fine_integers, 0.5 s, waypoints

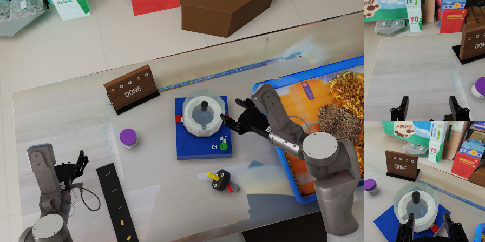R 440 -202 189, 76 39 -52, 46 -89 0, 51. L 467 241 136, 81 -11 -58, -14 -99 -1, 70. Camera 160 26 985, 34 -11 -93, -31 -95 0
43986,-20200,18904,-24806,-6062,-13965,5138,46713,24081,13563,27392,-1920,14096,7020

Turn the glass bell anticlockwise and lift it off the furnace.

47549,-15330,16083,-25079,-6654,-13056,5000,46713,24081,13563,27392,-1920,14096,7020
